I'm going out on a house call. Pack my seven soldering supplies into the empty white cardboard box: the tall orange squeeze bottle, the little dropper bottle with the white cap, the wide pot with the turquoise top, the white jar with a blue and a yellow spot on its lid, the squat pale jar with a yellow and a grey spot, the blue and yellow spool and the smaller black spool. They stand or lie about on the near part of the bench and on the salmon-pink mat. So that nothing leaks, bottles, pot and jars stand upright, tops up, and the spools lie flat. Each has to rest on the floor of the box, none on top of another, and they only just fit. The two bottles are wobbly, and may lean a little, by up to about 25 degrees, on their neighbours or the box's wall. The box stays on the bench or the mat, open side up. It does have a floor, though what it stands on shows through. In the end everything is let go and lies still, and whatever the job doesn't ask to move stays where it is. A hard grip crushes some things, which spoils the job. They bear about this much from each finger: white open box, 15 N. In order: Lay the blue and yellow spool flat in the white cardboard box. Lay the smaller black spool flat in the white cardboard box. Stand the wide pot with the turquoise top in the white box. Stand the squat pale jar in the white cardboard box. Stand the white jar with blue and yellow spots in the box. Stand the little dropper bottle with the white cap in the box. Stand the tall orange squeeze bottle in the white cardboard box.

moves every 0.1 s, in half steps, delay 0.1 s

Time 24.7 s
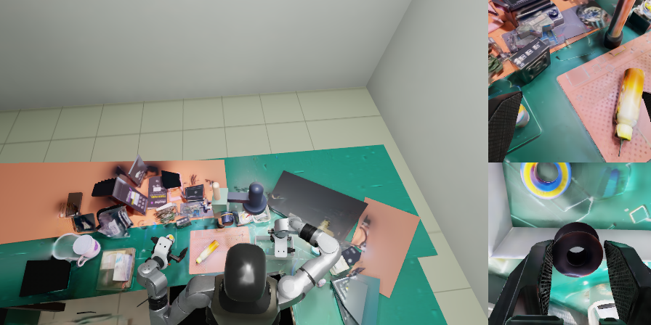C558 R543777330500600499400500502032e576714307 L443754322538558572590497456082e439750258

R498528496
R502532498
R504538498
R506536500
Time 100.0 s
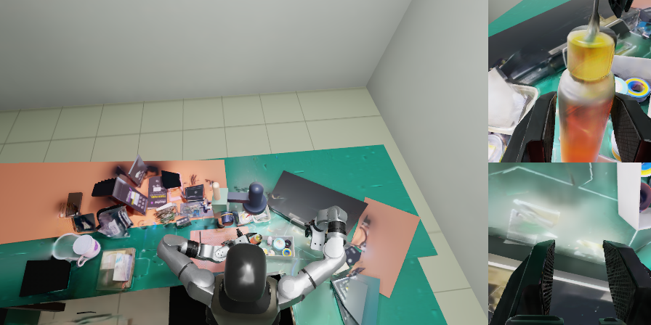C558 R577770332490599489402493520030e579712303 L524760329586526544542514410034e441730312

L527484523483474481490
L517486521489478484490
L508484514496488490490
L508484506500496492490
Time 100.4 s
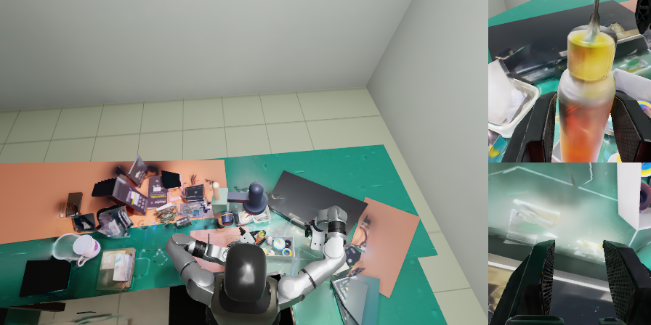C558 R577770332490599489402493520030e579712303 L528760332580525554556501417034e447736315

L502482504502498494490
L504482504504500494490
L504482502504500494490
L504482502502500494490
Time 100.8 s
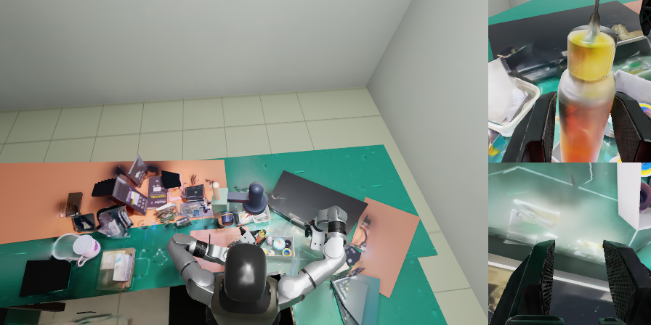C558 R577770332490599489402493520030e579712303 L528760333579525555557500418034e447736315

L504484500
L504488498
L502494500
hold
